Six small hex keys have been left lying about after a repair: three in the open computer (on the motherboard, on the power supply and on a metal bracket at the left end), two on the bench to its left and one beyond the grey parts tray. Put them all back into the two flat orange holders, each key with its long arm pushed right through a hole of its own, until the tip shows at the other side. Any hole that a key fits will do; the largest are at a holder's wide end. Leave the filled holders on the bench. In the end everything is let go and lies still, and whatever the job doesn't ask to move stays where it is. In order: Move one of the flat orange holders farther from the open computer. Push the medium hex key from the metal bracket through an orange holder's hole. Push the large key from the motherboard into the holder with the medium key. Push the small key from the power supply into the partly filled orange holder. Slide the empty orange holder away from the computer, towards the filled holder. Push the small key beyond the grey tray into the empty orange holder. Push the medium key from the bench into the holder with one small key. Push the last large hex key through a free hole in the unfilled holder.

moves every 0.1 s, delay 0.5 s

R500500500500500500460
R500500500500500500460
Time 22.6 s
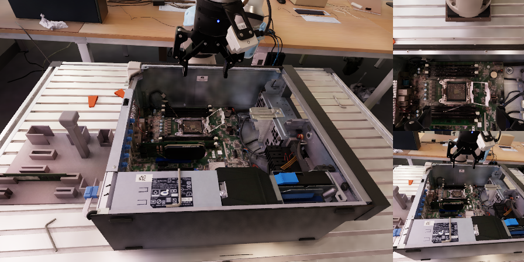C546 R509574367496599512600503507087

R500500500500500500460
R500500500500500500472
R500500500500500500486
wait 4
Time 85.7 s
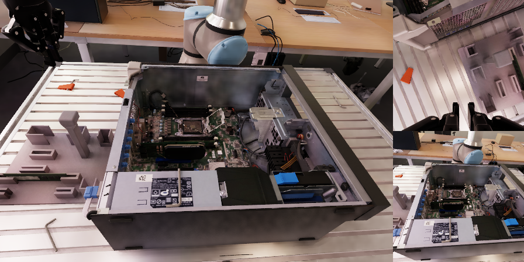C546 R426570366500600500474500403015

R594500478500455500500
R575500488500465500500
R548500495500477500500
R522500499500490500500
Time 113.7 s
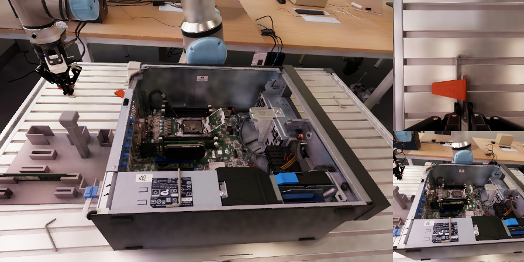C546 R400619405500600500600500506011

R508463460500504500500
R508462460500503500500
R508463460500503500500
R508463460500503501500
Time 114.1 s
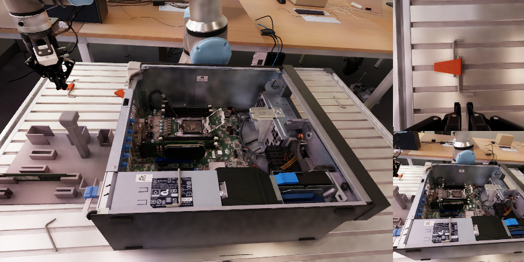C546 R402608396500600500600500503013

R509463460500503501500
R508463460500503500500
R508462460500503500500
R505476474
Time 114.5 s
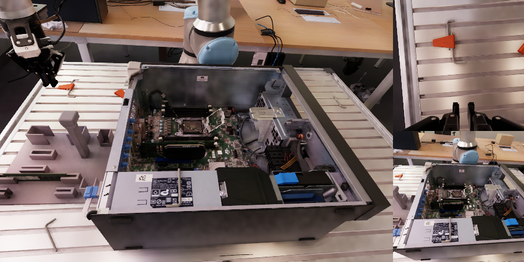C546 R405595382501600500600499499015

R503490488
hold
hold
R504500494
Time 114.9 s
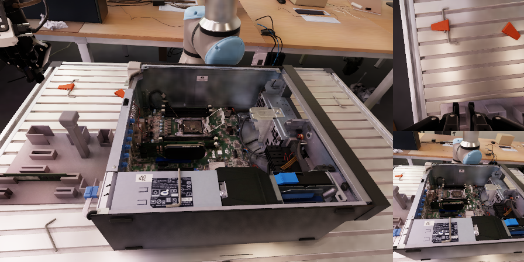C546 R407582368500600500600500495015

R513498476
R528495449500498500500
R545492423500496500500
R564490406500495500500
R584489397500495500500
R603489397500495500500
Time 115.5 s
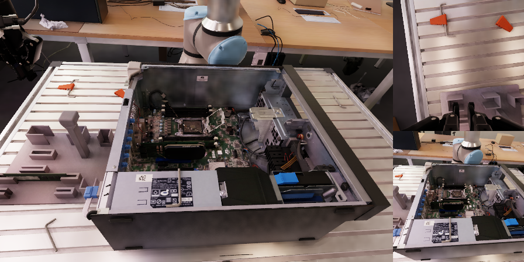C546 R409578362500600500600500494015

R617489403500494500500
R625490416500494500500
R624492431500495500500
R614494449500496499500
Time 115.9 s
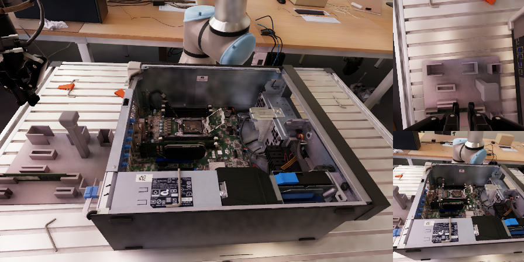C546 R426575335500600500600500498015

R592496465500497499500
R561497480
R528499492
R508499498
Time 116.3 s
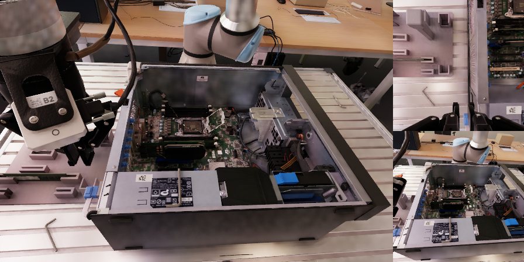C546 R467571301500600500600500505015

hold
hold
hold
R501508505500502500500
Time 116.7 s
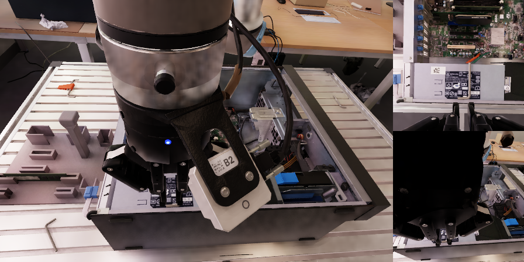C546 R497570289500600500600500508015

R502524517500506500500
R503531523500508500500
R502520517500505500500
R500505505
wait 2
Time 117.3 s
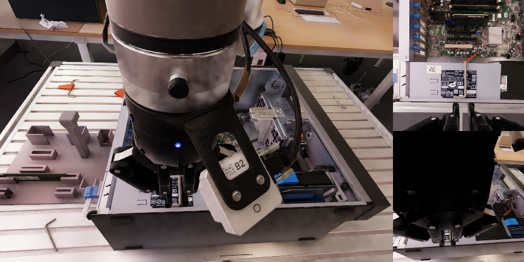C546 R498571289500600500600500507015

hold
hold
R500500500
R500501500
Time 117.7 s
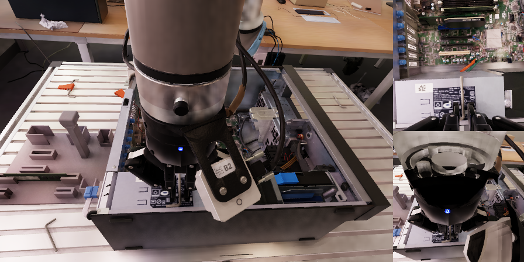C546 R498578294500600500600500502015

R500502500
R500503500
R500504500
R500504500
R501504501
R501503501
R501502501
hold
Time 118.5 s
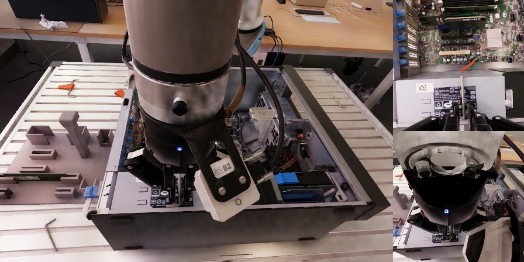C546 R498578294500600500600500502015

hold
hold
hold
hold
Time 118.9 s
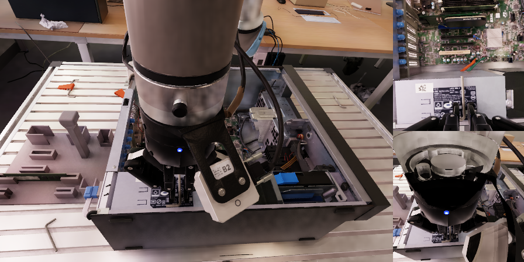C546 R498579294500600500600500502015

hold
hold
R500501500
R500502500
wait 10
R500501500
hold
hold
hold
hold
hold
R500501500
hold
hold
hold
hold
hold
R500499500
R500497500
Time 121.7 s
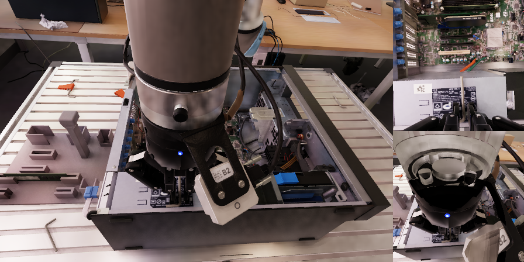C546 R498579294500600500600500502015

R500498500
R500499500
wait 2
R499500500500500500486
R499500500500500500486
R499500500500500500486
R500500500
hold
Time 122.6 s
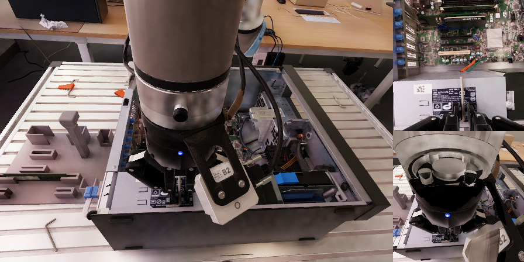C546 R498579294500600500600500502015

hold
hold
hold
hold
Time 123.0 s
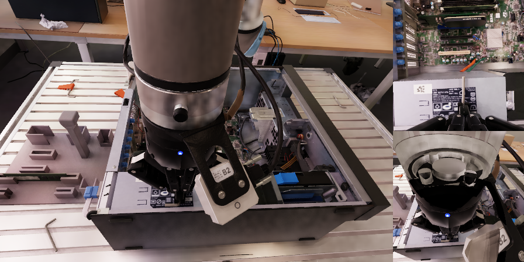C546 R498579294500600500600500502001

hold
R500493500
R500487500
R488476504500498501499
R476470508499495501499
R478477508499496501499
R490489503
R500498500
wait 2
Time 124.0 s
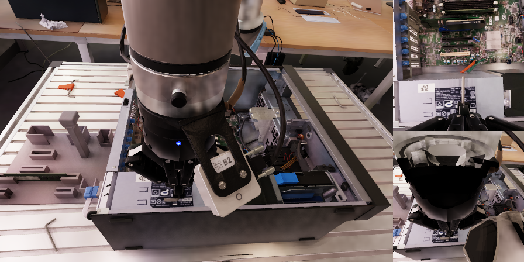C546 R497575295500600501600500503002

R492499501
R470499508
R439499518500501500499
R411499532500502500499
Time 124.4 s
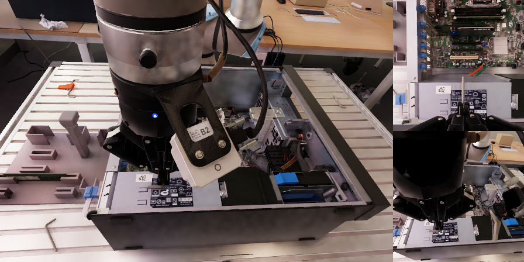C546 R492571297500600500600500506002

R393499546500503500499
R385499560500504500499
R386499572500504500499
R394500579500503500499
R408500581500503500499
R426501576
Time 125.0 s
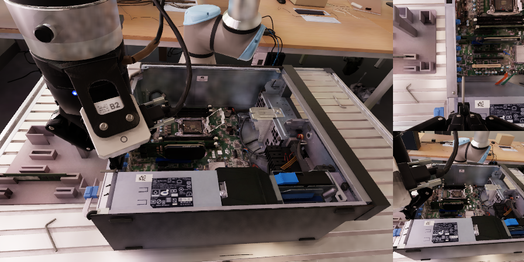C546 R470570304500600500600500504002

R447500562500502500499
R468501541
R486500518
R496500505
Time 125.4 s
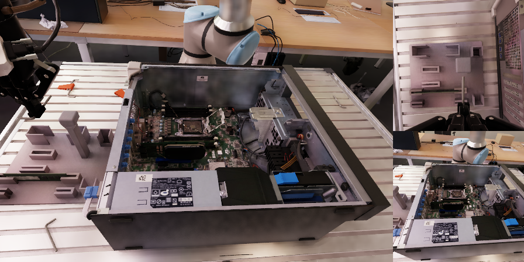C546 R431570330500600500600500500002

hold
hold
hold
R495507505
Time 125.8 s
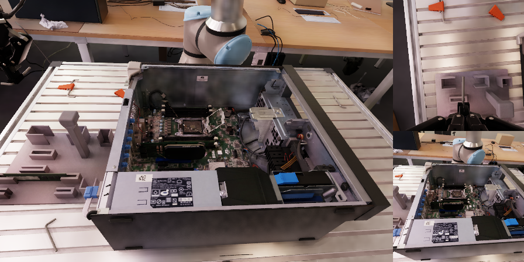C546 R413570350500600500600500498002

R482527520
R467554541499498500499
R460577562499497499499
R463587576499495499499
R473587583499496499499
R484579580499496500499
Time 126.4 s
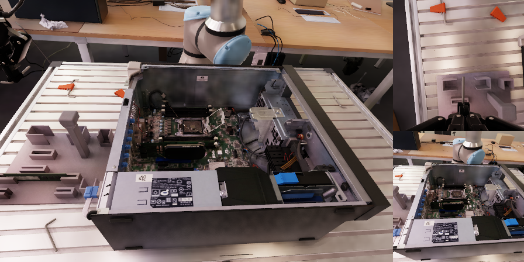C546 R411572352500600500600500498002

R495562566499497500499
R500540543
R502518519
R501506504
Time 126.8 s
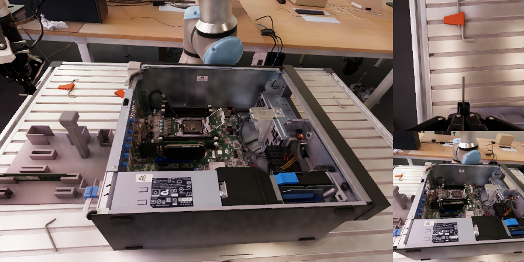C546 R398597374500600499600500502002

R501502500
R501502500
hold
hold
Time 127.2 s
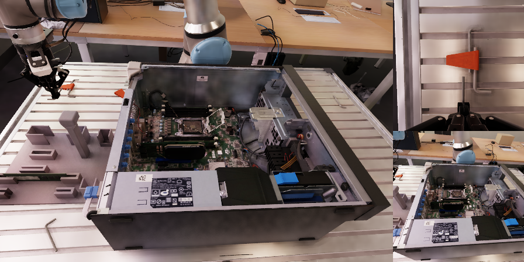C546 R396617395500600498600500505002

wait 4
R500501500
R500502500
R501502501
R501502501
R500502501
R499502501
R500503501
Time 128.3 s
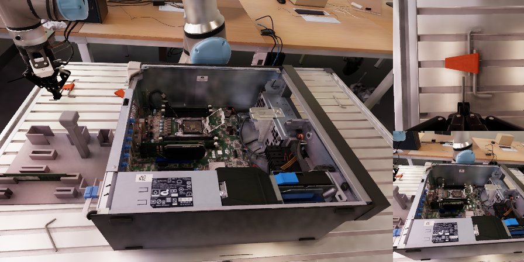C546 R396618396500600498600500505002

R500503501
R500503501
R500503501
R500503501
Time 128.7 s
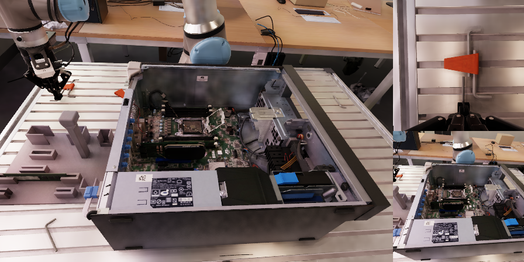C546 R396619396500600498600500505002

hold
hold
hold
hold
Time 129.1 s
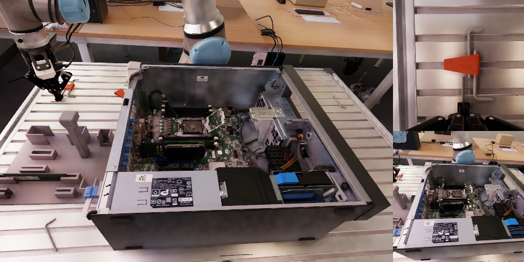C546 R396620396500600498600500505002

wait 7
R500501500
R500502500
hold
hold
hold
hold
R501499502
R500497503
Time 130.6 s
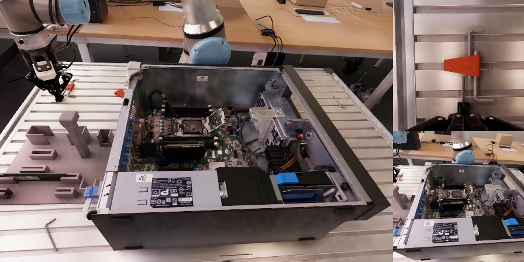C546 R396621397500600498600500505002

R501497503
R499497501
R499498500
R499498500
R499498500
R498498500
hold
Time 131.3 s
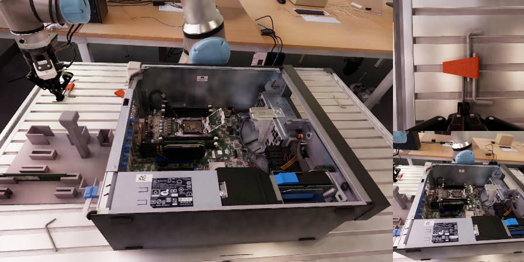C546 R396621397501600498600500505002

hold
hold
hold
hold
R500500500500499500499
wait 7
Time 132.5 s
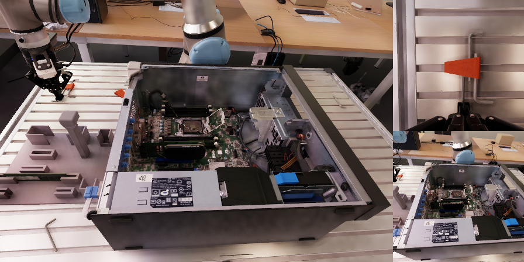C546 R396620397500600498600500506002

hold
R500500501
R500500502
R500500503
R500500503
R500500503
R500500503
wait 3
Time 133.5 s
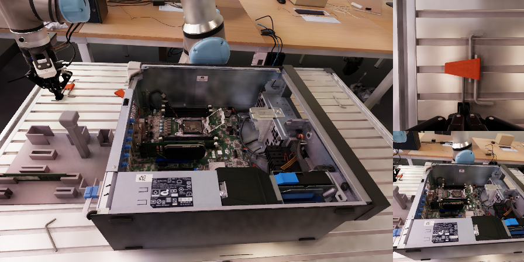C546 R396620398500600498600500506002

hold
R500501499500502500499
R499501499500504500499
R498501499500505500499
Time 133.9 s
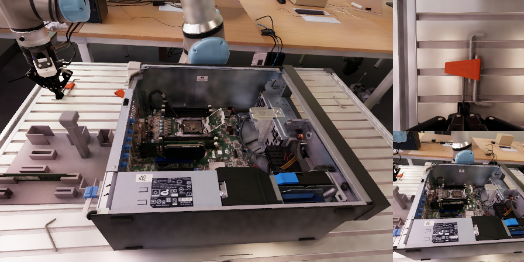C546 R396620399500600498600500506002

R498501499
hold
hold
hold
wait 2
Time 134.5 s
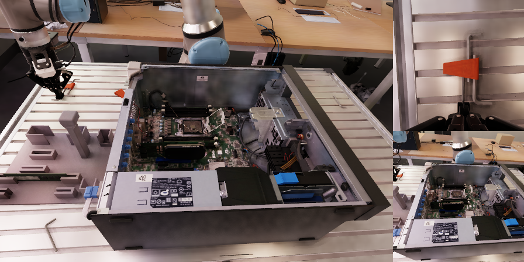C546 R395620399500600498600500502002

hold
hold
hold
hold
R500500500501501500499
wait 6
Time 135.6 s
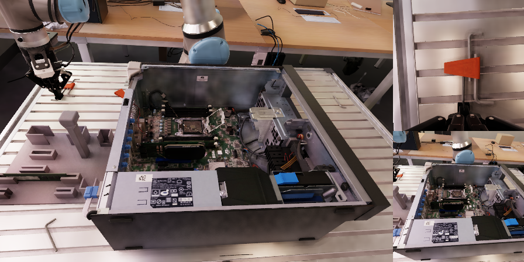C546 R395621398500600498600500501002

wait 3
R500500501
R500500502
R500500503
R500500503
R500500503
R500499502
hold
hold
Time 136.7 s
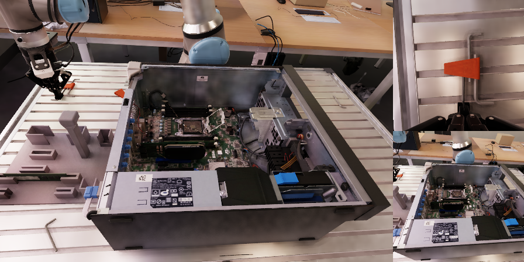C546 R395621399500600499600500501002

hold
hold
R500500503
R500500505
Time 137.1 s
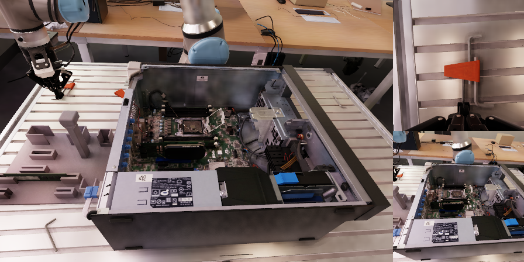C546 R395621400500600499600500501002

R500500507
R500500506
R500500505
R499500504
R499499503
R499500504
R500500503
R500500504
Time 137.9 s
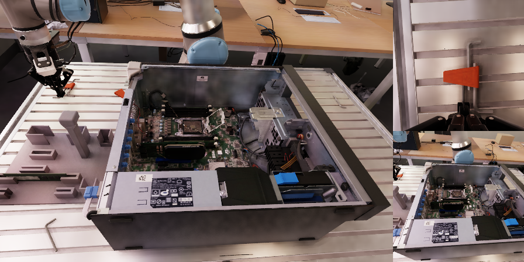C546 R395621402500600499600500501002

R500499503
R500500503
R500500502
R500500503
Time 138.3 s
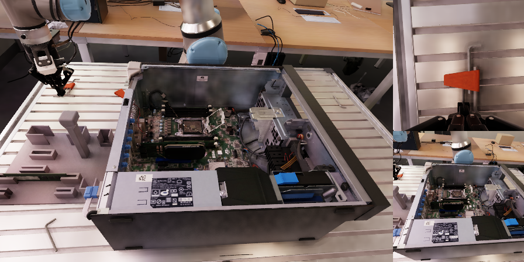C546 R395621403500600499600500501002

R499500503
R500500503
R499500502
R500500503
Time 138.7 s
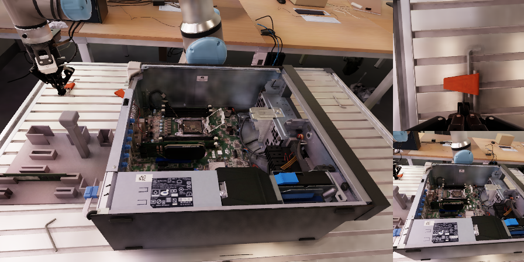C546 R395621404500600499600500501002

R499500503
R500500503
R499500501
hold
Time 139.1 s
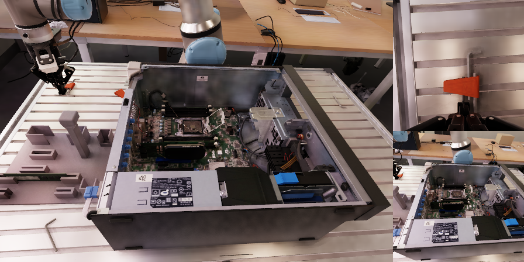C546 R395621405500600499600500501002

hold
hold
R500500500500500500514
R500500500500500500508
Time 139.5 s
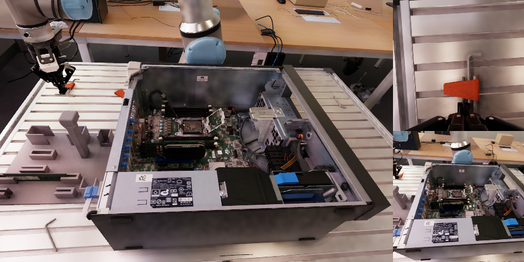C546 R395621406500600499600500501002

R500500500500500500508
hold
hold
hold
hold
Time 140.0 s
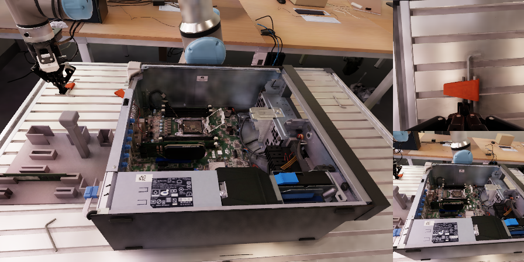C546 R395621406500600499600500501007

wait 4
R500493500
R500486500
R512475498501493500535
R524471496501486500535
R522479496501487500534
R510491498500494500522
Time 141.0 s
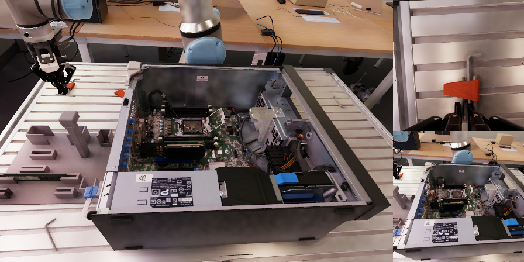C546 R395621406500600499600500501010

R501500500500500500511
hold
hold
R506498499500497500500
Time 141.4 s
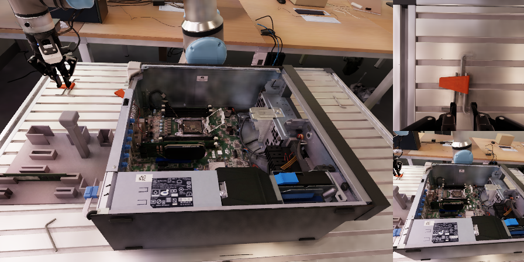C546 R400612406500600500599500511028

R521491496500491500500
R542483492500482500500
R562477490500475500500
R575478491500469500500
R581482494500467500500
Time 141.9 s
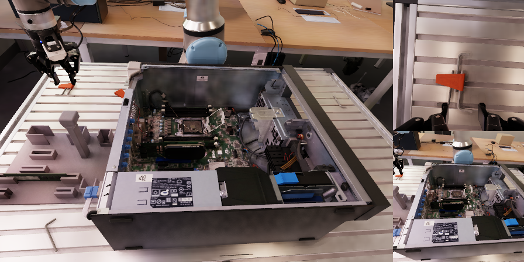C546 R401611405500600500599500513044

R580489496500466500500
R572495499500470500500
R558500500500475500500
R537502501500484500500
